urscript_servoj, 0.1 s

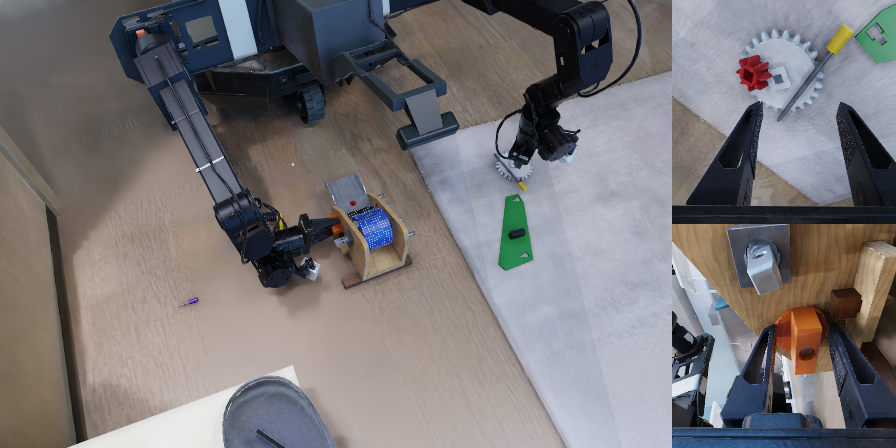R joints 11 123 -61 -58 72 14, 232 -96 75, 1 99 -15, -6 -15 -99, 36. L joints 6 91 -42 -27 8 -32, 248 400 110, -6 25 -97, 55 -80 -24, 48. Camera 806 -337 1129, -47 20 -86, 39 92 0
servoj([0.1838, 2.1460, -1.0668, -1.0169, 1.2499, 0.2530]) # right
rq_move(155) # right
servoj([0.1104, 1.5844, -0.7243, -0.4711, 0.1420, -0.5669]) # left
rq_move(123) # left

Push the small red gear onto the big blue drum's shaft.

servoj([0.1164, 2.1174, -1.0194, -1.0299, 1.3014, 0.2518]) # right
rq_move(153) # right
servoj([0.1836, 1.6263, -0.6909, -0.5464, 0.0196, -0.2227]) # left
